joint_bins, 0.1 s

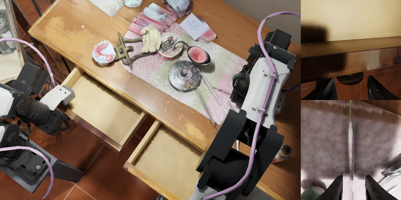R joints 6 136 109 -63 -1 84, 452 -183 19, -1 1 -100, -98 -20 1, 25. L joints 11 75 5 -13 19 9, 124 198 -50, 16 -30 -94, -1 -95 31, 39. Camera 92 -133 887, 24 16 -96, 56 -83 0

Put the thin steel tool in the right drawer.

128 128 127 129 128 128 67 128 128 128 128 128 128 108
